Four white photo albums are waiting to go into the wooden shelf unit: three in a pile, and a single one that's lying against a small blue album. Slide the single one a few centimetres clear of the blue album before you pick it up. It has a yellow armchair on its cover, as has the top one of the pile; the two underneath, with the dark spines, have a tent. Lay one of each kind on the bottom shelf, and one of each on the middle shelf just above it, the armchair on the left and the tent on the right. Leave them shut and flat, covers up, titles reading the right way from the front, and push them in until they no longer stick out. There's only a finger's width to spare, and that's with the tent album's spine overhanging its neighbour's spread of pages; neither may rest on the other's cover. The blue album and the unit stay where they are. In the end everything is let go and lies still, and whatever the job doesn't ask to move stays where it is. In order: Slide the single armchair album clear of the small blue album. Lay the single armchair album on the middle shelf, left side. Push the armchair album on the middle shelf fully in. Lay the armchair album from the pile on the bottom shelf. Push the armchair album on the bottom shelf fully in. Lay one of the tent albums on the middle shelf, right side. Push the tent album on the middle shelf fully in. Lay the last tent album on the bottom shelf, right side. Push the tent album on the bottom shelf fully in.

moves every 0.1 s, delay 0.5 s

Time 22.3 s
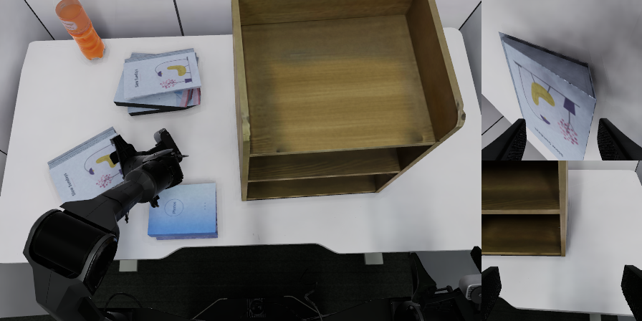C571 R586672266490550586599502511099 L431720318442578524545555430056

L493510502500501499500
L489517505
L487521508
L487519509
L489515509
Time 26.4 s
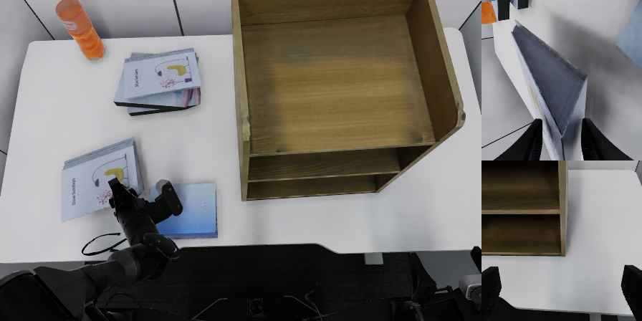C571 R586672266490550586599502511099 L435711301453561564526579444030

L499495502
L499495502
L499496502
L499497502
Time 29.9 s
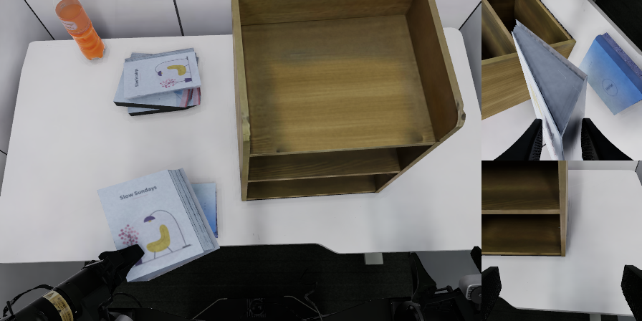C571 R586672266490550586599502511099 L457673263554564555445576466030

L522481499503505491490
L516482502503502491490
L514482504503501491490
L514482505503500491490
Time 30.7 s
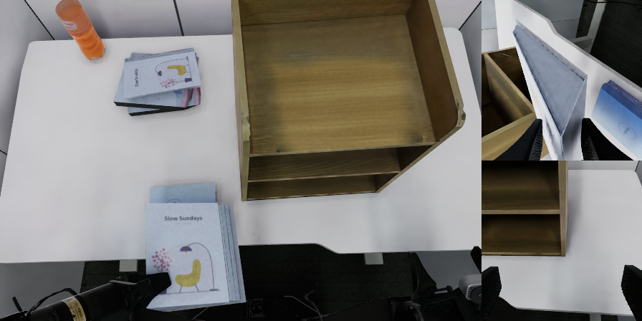C571 R586672266490550586599502511099 L469672253566567535435574480030

L503495501
L502498500
hold
hold
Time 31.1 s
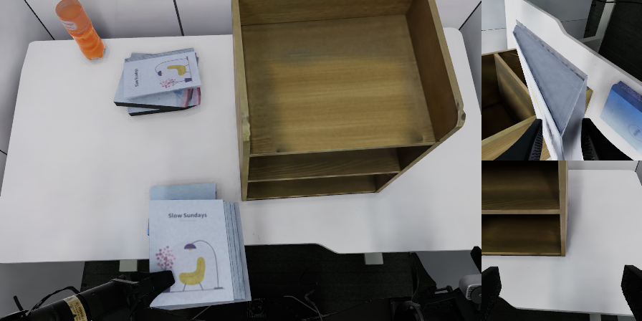C571 R586672266490550586599502511099 L471669254569563536439577482030

hold
hold
hold
hold
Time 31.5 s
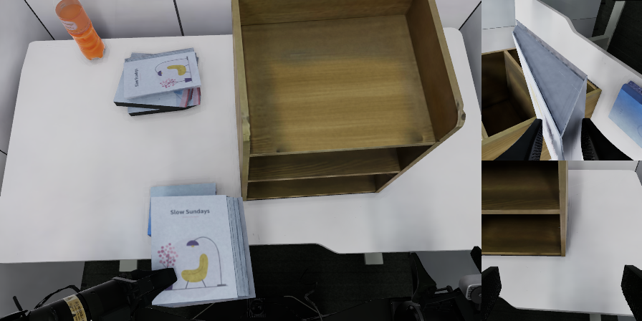C571 R586672266490550586599502511099 L472667254571560537442579483030

L508501501501502499490
L517500501502504497490
L534501501503507496490
L547502500503509495490
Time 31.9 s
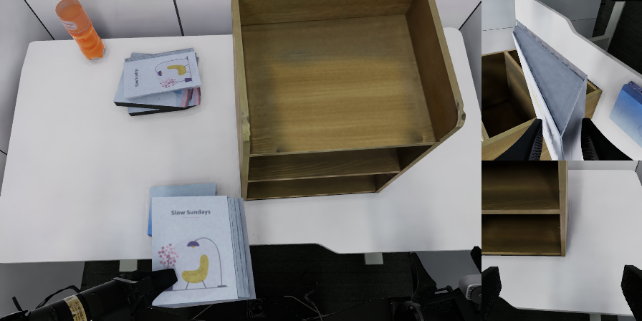C571 R586672266490550586599502511099 L472667254571560537442579483029

L563502497503512494490
L574501494503514494490
L574501495502513495490
L569502496502511496490
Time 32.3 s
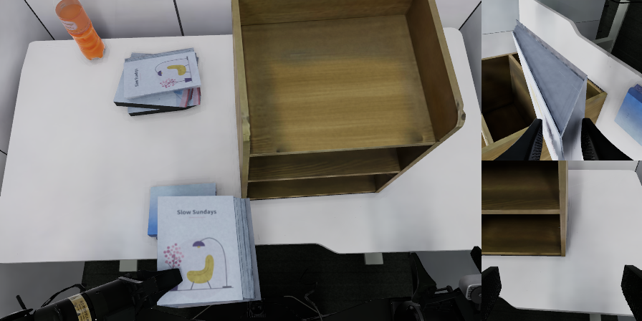C571 R586672266490550586599502511099 L476667254573558536443581486029

L556500506501505496490
L546500516501500497490
L535499528501495498490
L529496538501492498490
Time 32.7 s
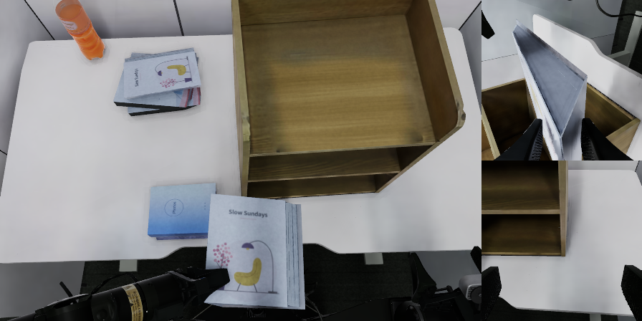C571 R586672266490550586599502511099 L496669255579555527444583495029

L520495543500489497490
L514496545499487497490
L510497546500487497490
L508498547502488498490
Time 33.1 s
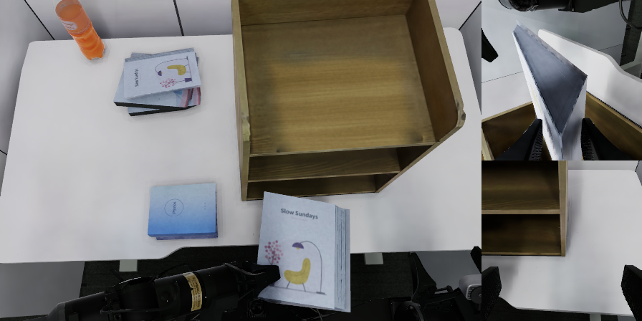C571 R586672266490550586599502511099 L515673258580555523444583499029

L502498542507492500490
L497498537510496502490
L494497526511499503490
L494496518510501504490
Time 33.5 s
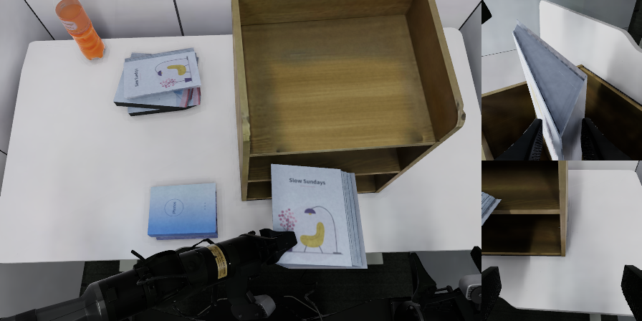C571 R586672266490550586599502511099 L521674273577554533445583491029

L497495509506501502490
L499494504503500500490
L500494501
L501494500
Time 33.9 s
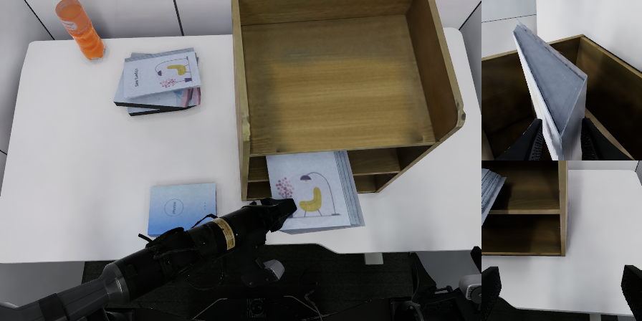C571 R586672266490550586599502511099 L521676286573554543444583491029

L501495500
L501495500
L501495500
L500496500
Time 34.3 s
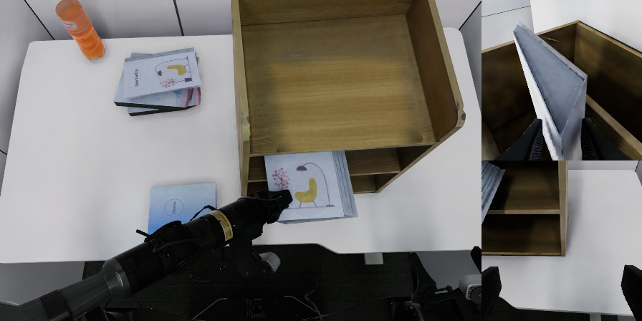C571 R586672266490550586599502511099 L520676290571554546441581497029

L500497500
L500498499
L500498499
L500498499
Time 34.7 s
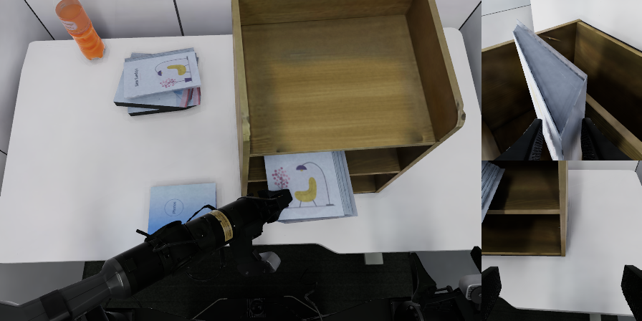C571 R586672266490550586599502511099 L520676290571553546441581497029

L500498499
hold
hold
hold
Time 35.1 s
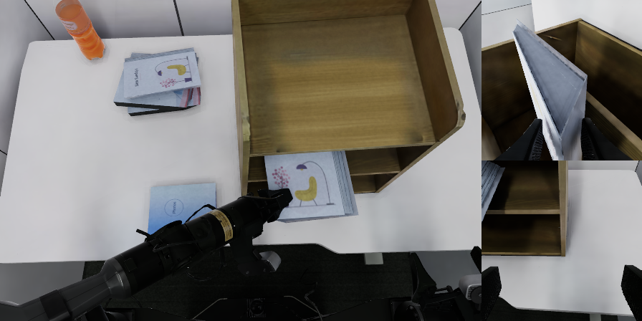C571 R586672266490550586599502511099 L520675290571553546442581496029

hold
L497505503501500500490
L494510507502499500490
L489518513504498500490
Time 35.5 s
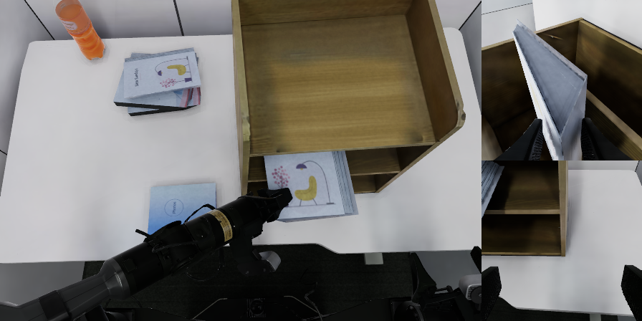C571 R586672266490550586599502511099 L519675290571553547442581497029

L485525518505498501490
L485527518504500500490
L487526516502503499490
L491523511499506499490
L493520508497506500490
L492522506495504503490
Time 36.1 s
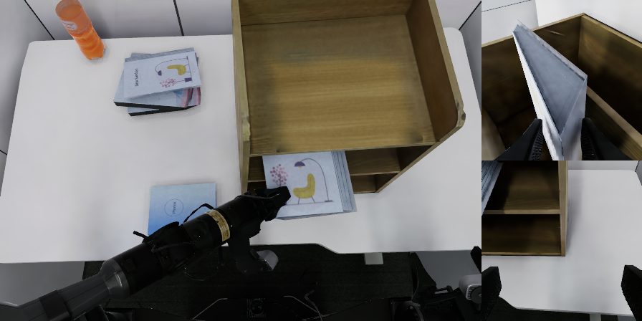C571 R586672266490550586599502511099 L518676292572549549444583499029

L490526506494501506490
L488528506494497507490
L487528506494495508490
L488522505496495507514
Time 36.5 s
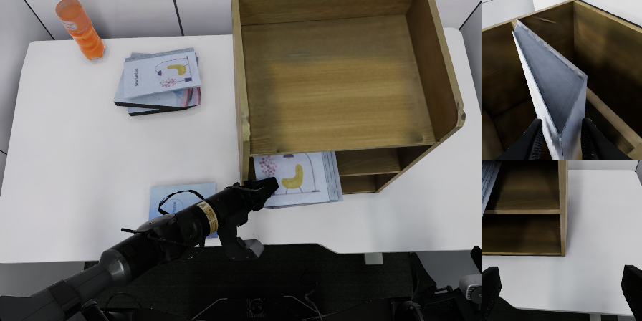C571 R586672266490550586599502511099 L514681298574545550445584505029

L489518505496495506514
L488520492495494504511
L488521480494493501500
L487523471494492501500
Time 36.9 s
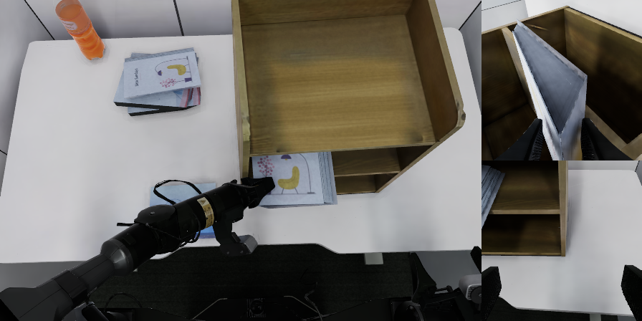C571 R586672266490550586599502511099 L513686299575549545444582504029

L487525468493492501500
L488524467492493500500
L488524466492493499500
L489522471493495500500
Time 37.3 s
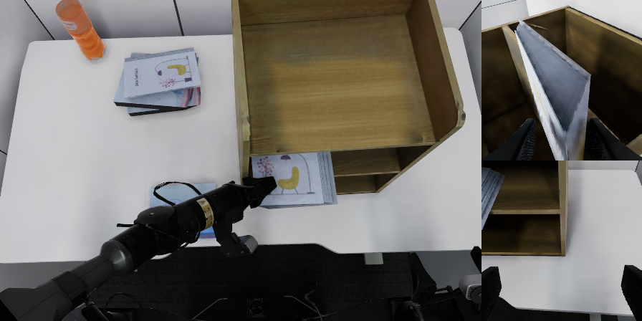C571 R586672266490550586599502511099 L513685297575548546445584502042

L489522478494496501500
L499521487493495500500
L509521493493494499500
L521521499493490496493
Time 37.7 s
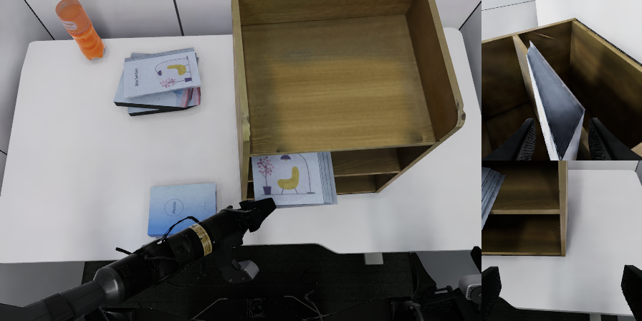C571 R586672266490550586599502511099 L513686287576543549452588497042

L531521503493487493493
L537514507494484489490
L539508510494483486493
L530503510496485487494
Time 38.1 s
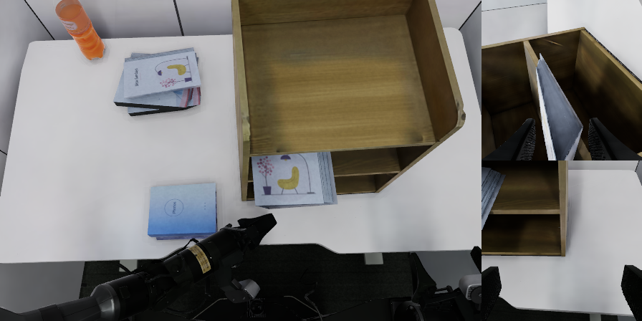C571 R586672266490550586599502511099 L514686280577538551460591492042

L522501509497488489500
L510508505497493495500
L503515502496497501500
L499521499496499504500
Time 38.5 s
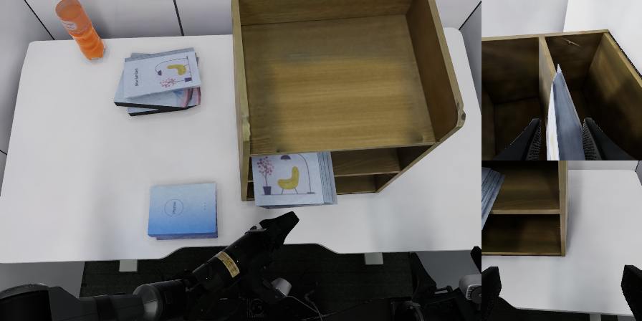C571 R586672266490550586599502511099 L526685282574528561476596486031

L498523498496500506500
L498523498496500506500
L498523497495501506500
L498520497496501506500
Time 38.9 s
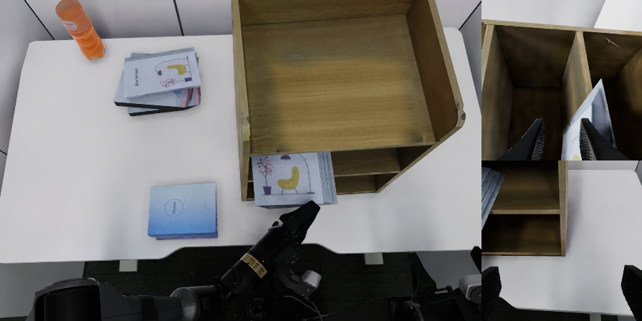C571 R586672266490550586599502511099 L534679286570514570495599485027

L498516497497501504500
L498511498498500503500
L498506499
L499502500
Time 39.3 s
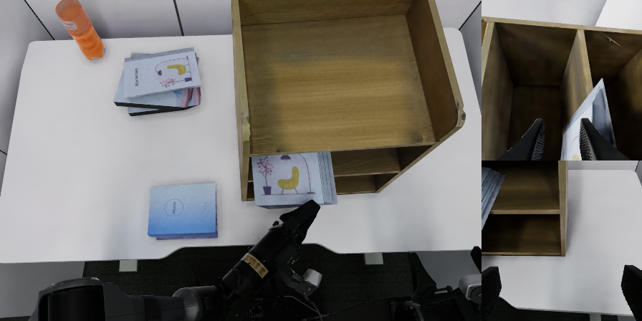C571 R586672266490550586599502511099 L534680287569514571495599485027

hold
hold
hold
L500500505
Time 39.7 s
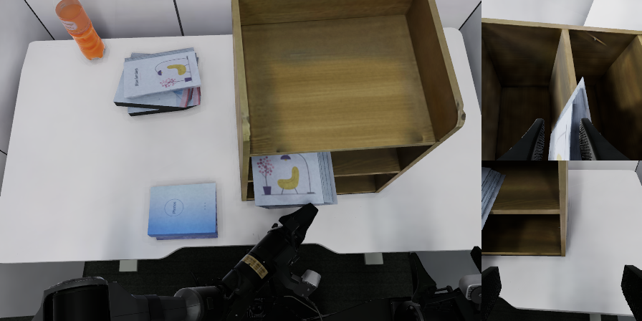C571 R586672266490550586599502511099 L534684286568519570491598482027

L500501509
L497501519
L494500527
L493499531
L493499532
L491497533
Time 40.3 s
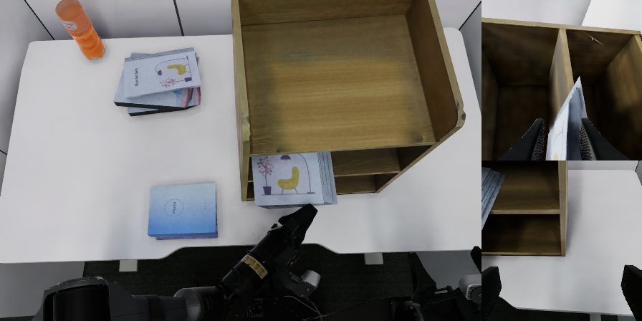C571 R586672266490550586599502511099 L534685286568520570491598481027

L492496534
L493495531
L495494528
L497495521
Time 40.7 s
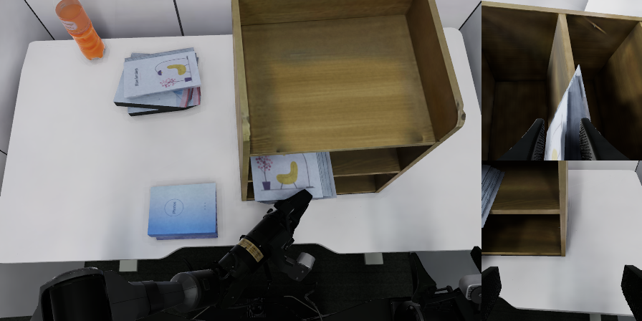C571 R586672266490550586599502511099 L531686294568521570490598481027

L498495517
L499495511
L500495508
L501495506
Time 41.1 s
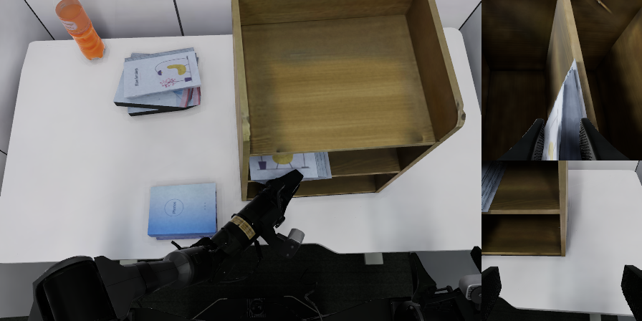C571 R586672266490550586599502511099 L528686304568522570490597480027

L500495506
L500495506
L500495506
L500496504
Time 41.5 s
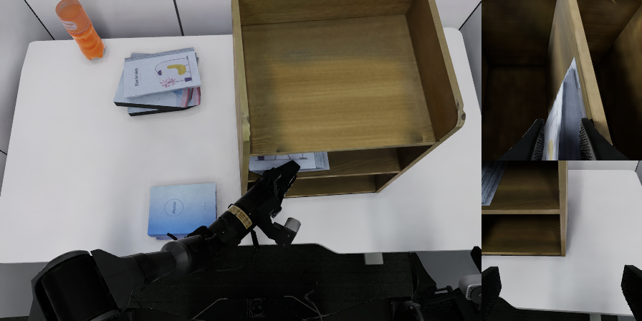C571 R586672266490550586599502511099 L527687307569522569490597480027

L501497502
L501498501
L500498501
hold
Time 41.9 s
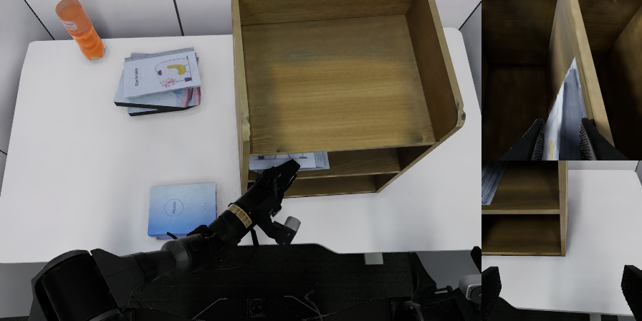C571 R586672266490550586599502511099 L527686308569521570490597480027

hold
L497496486497500498500
L493494472493499497500
L477496454486498495500
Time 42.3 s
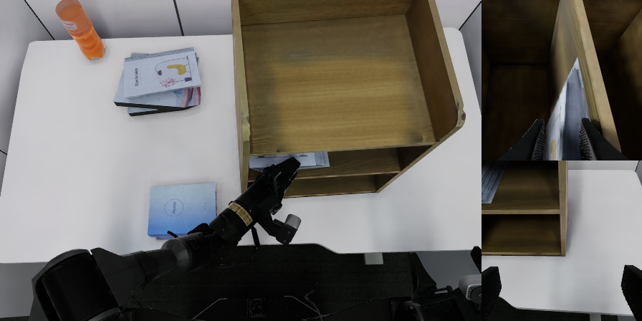C571 R586672266490550586599502511099 L527686309568521570491598480027

L463501441480497494500
L441511440477497494495
L426519443475496494495
L422523472474491495494
L426524499473486496495
L441516534474480499494
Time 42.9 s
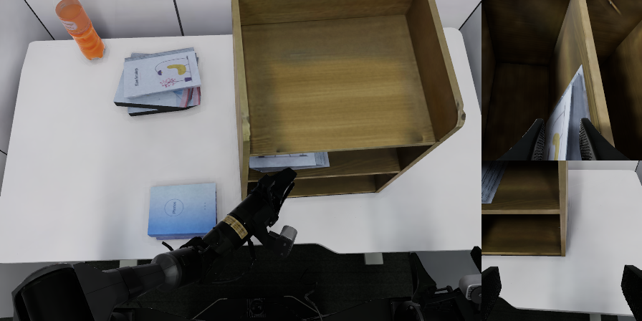C571 R586672266490550586599502511099 L523682300568522570497596472027

L454508556476478501500
L464503567478479502494
L467501570478480502500
L472506569478483501500
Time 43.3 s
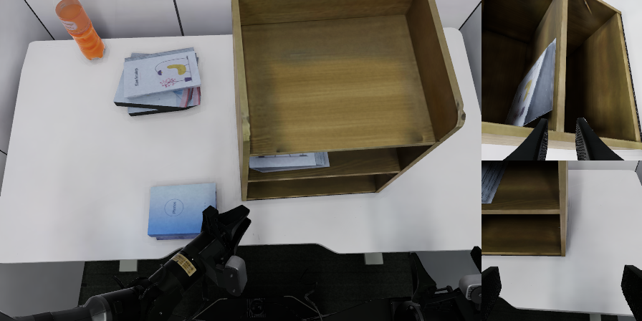C571 R586672266490550586599502511099 L500685285565534568509586449020

L476509567478484499500
L485512566478486497500
L490514566479488496500
L495515566480489495495
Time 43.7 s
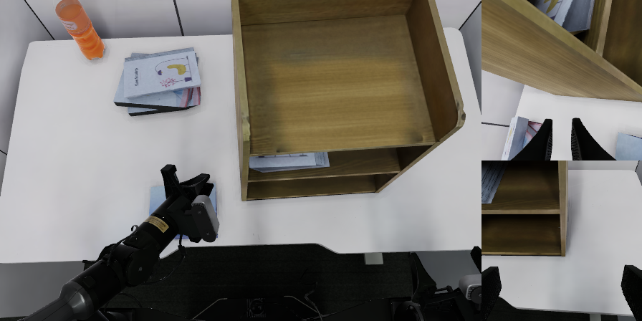C571 R586672266490550586599502511099 L483686305546551573528570434013

L498516567480489495495
L502515568481489494500
L504514568482489494500
L507516560484490494500
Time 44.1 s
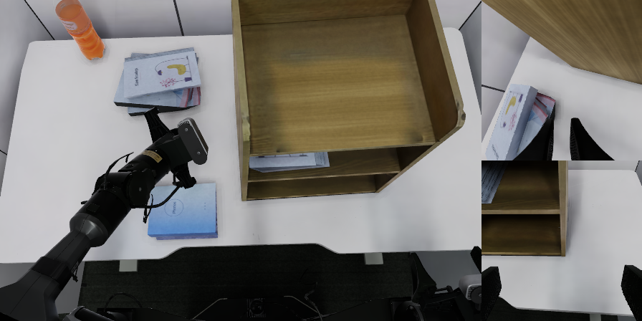C571 R586672266490550586599502511099 L474687331533566568544553428012

L510518553485491493500
L511522537485492494500
L510524524485493495500
L508522511487495497500
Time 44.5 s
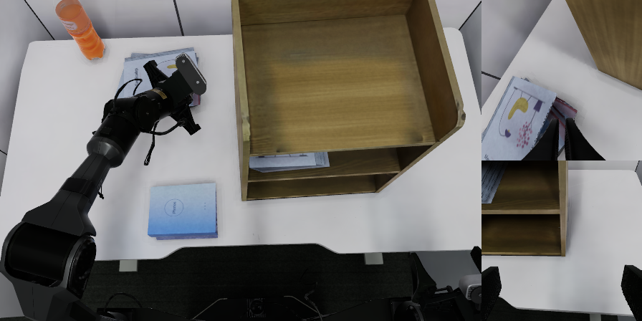C571 R586672266490550586599502511099 L472692357529576559558535426004

L506518504490496498500
L504511499493498499500
L503505497496500500500
L503501496
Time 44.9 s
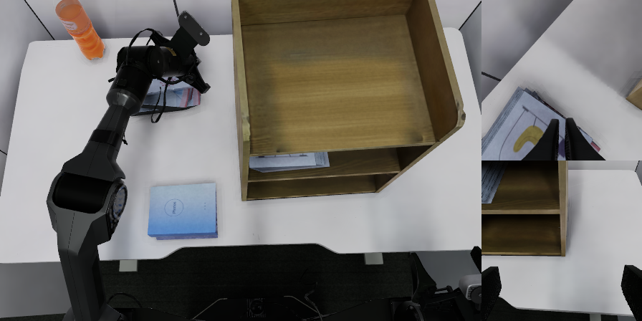C571 R586672266490550586599502511099 L474698376529581551569519430004

L502500496
L502500496
L502501496
L502501497
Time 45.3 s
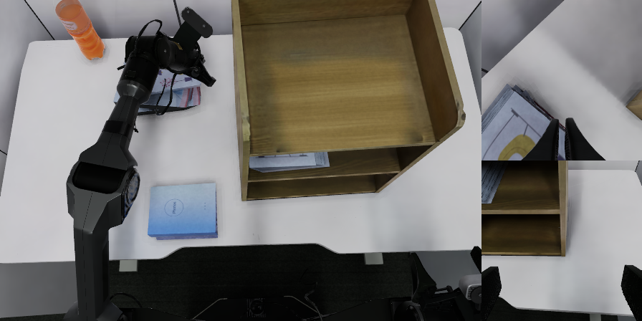C571 R586672266490550586599502511099 L475703379529585544573510433004

L502500498
hold
hold
hold
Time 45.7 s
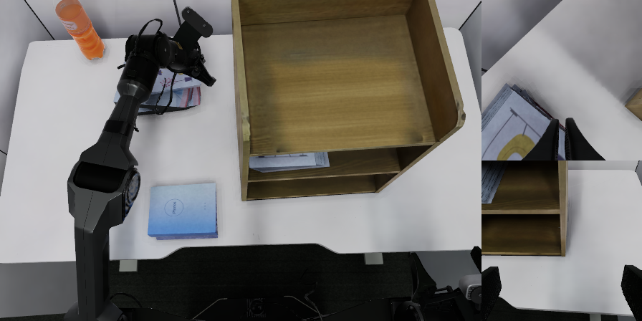C571 R586672266490550586599502511099 L475703379529585544573510432004

hold
L502505504
L502511507500499500500
L504518511500498499500
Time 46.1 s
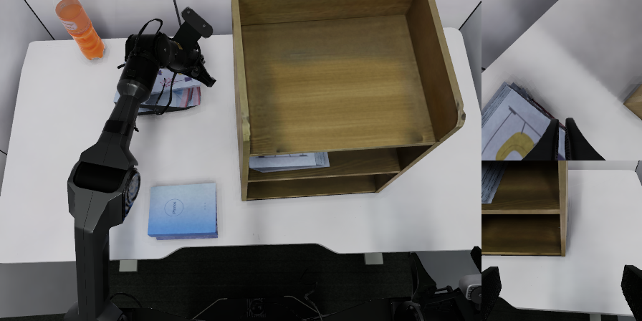C571 R586672266490550586599502511099 L475703378529586543573509432004

L506524514499497499500
L508524515
L509523513
L510522510
L510521510
L506518508
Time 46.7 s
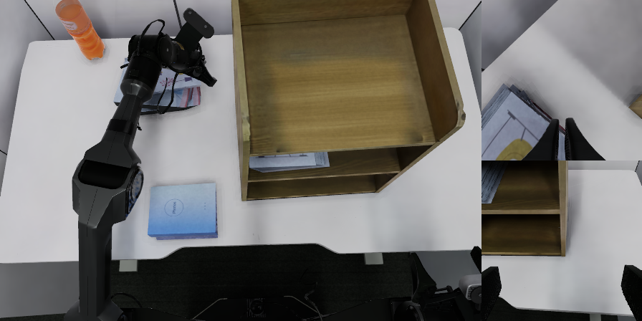C571 R586672266490550586599502511099 L476707381529586543573509433004

L501515505
L492509501
L484503499
L477502498
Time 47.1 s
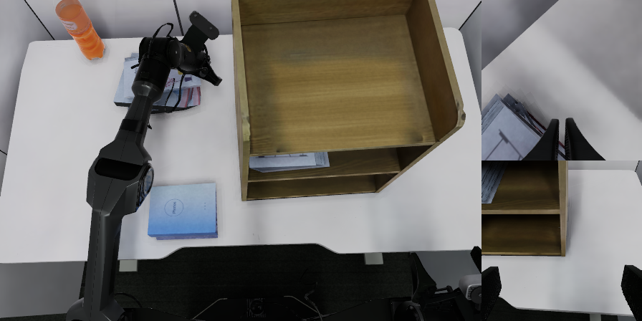C571 R586672266490550586599502511099 L478716386528586543574509434004

L471502498
L469503498
L470505498
L476506498
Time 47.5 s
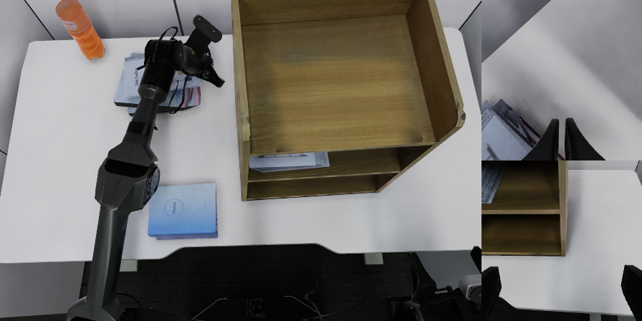C571 R586672266490550586599502511099 L479720387528586543574509433004

L480507497
L484502494
L486495491
L487485486
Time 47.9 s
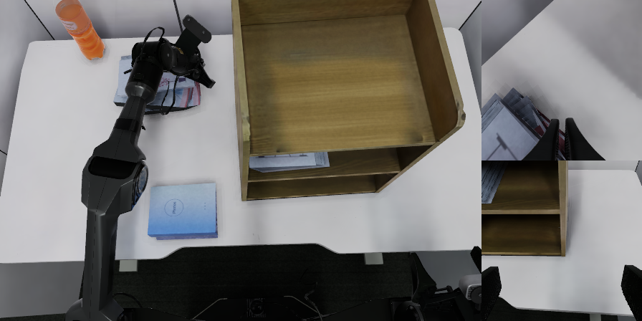C571 R586672266490550586599502511099 L473718386530585544574509433003

L488475483
L491464478501501509500
L495456474505502518500
L494463474507504525507
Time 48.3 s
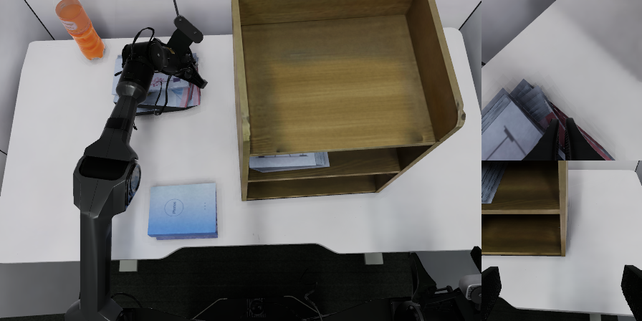C571 R586672266490550586599502511099 L469717385529585544574509433003

L495474475507505528507
L493487478507506529516
L490494481507506529513
L490501482506507528520
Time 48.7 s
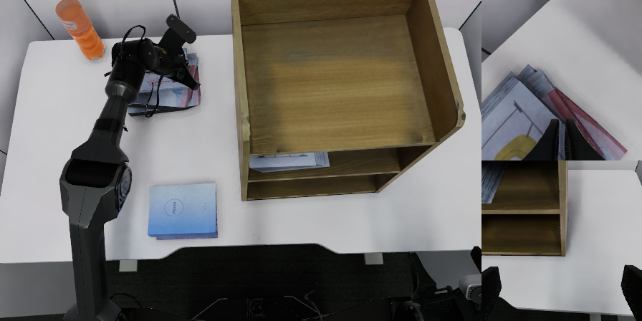C571 R586672266490550586599502511099 L465710380525587543573512433003

L491506482505508526515
L491511485504509525517
L490514488504509525511
L492509494505508522505
